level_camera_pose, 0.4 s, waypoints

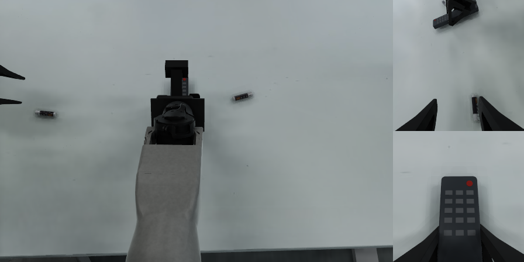R -38 791 414, -1 74 68, 100 1 0, 38. L -341 695 394, 85 52 7, -12 34 -93, 44. Camera 805, 0 91 41, 100 0 0
R491698353499574568600501500038 L415674348585552507488534407044

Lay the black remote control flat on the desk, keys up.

R490698353498573568600501502000 L410681350580559494491503400043
